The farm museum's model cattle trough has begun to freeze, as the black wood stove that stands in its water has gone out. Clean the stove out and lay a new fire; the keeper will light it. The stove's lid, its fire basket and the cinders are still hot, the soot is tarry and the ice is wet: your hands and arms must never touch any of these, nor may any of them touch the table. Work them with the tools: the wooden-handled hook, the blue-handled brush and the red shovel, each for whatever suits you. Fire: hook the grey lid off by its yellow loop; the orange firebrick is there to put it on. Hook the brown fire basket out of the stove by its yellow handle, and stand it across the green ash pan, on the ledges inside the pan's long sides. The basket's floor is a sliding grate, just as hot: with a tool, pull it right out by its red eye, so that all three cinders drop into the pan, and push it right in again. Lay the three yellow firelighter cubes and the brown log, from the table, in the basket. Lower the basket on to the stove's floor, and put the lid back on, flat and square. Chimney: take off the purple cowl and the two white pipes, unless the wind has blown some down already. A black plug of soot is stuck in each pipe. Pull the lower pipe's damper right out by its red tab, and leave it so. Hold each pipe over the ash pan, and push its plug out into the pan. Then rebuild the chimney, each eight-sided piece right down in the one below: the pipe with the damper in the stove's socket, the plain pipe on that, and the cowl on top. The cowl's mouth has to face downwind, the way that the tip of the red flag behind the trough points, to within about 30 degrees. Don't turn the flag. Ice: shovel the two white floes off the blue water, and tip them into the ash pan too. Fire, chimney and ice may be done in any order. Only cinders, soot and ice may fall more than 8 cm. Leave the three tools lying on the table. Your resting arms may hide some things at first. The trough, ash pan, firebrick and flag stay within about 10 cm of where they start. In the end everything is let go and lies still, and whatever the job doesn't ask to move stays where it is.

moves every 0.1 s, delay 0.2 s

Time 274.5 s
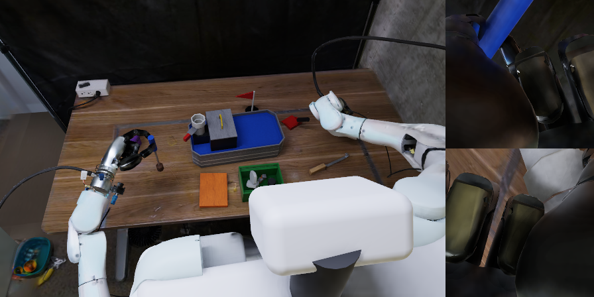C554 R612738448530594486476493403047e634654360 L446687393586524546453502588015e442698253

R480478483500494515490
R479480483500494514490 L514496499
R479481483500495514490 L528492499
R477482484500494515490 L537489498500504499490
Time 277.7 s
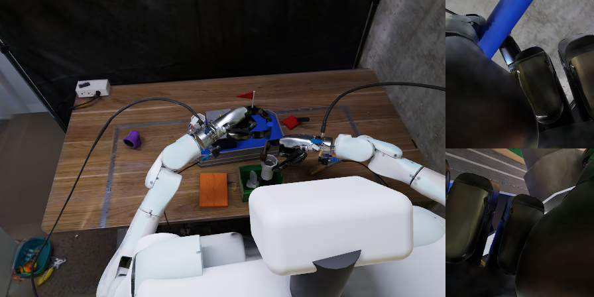C554 R540721395426555462545499411047e652668319 L535674395594526480520502598015e439704295

R499498501 L509499500
L509499499
L509499500
Re498507496 L506498500
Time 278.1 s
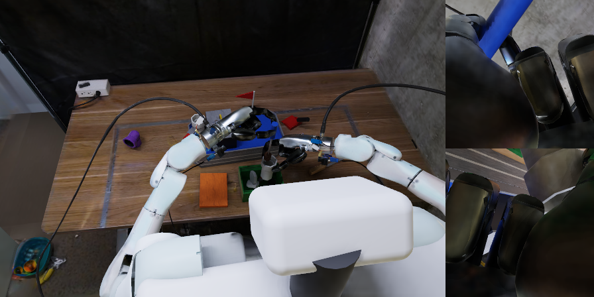C554 R540720395425555463545500410047e651671317 L537674395594526480520502598015e440704296

Re498507497 L503498499
hold
hold
hold
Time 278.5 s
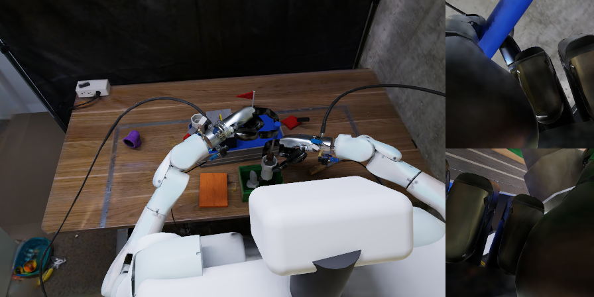C554 R540720395425555463545500410047e650673317 L539674395594526480521502598015e441704297

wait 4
L499503501
L499506501499500499490
L498506501
L499507501
L499507501
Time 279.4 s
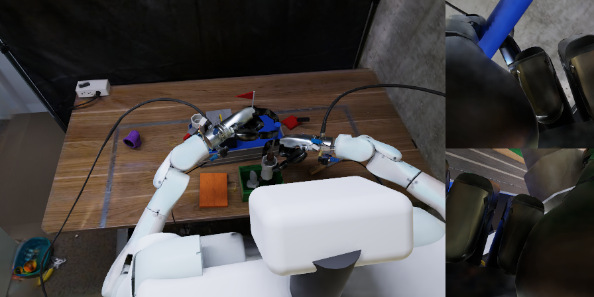C554 R540720395425555463544500410047e650673317 L539675395595525479521502598015e441705296

L499509501499500499490
L499507501
L499507501
L500507501
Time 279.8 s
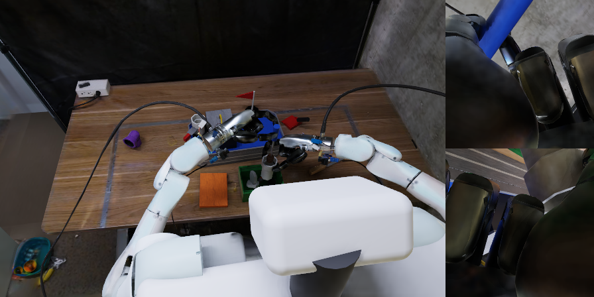C554 R540720395425555463544500410047e650673317 L538678395595524479521502598015e441705295

L500509501
L500509500
L500508500
L500508500
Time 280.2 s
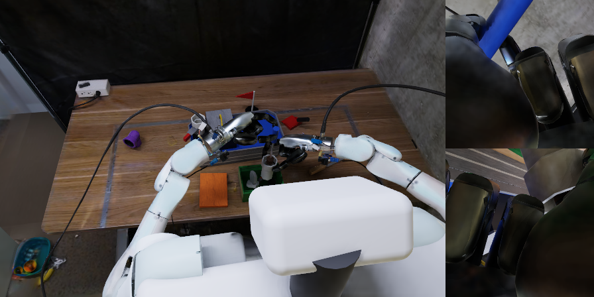C554 R540720395425555463544500410047e650673317 L539680395595524479521502598015e442705294

L499508501
L499509501
L500509501
L500508500
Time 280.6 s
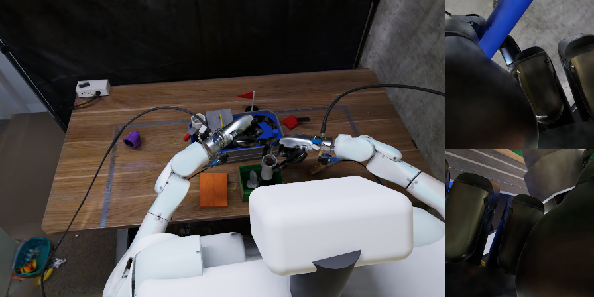C554 R540720395425555463544500410047e650673317 L538683395595524479521502598015e442705293

L500504500
hold
hold
hold
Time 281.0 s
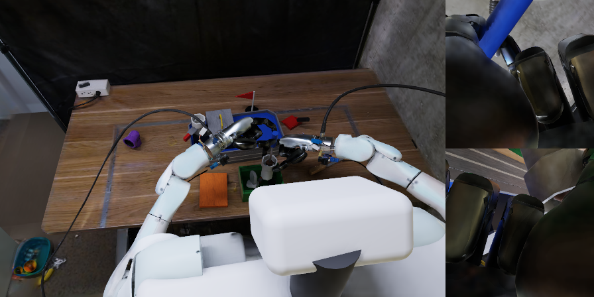C554 R540720395425555463544500410047e650673317 L539685395595523479521502598015e442705293

L499508501
L499515501
L500519501
L501519500
L500517500
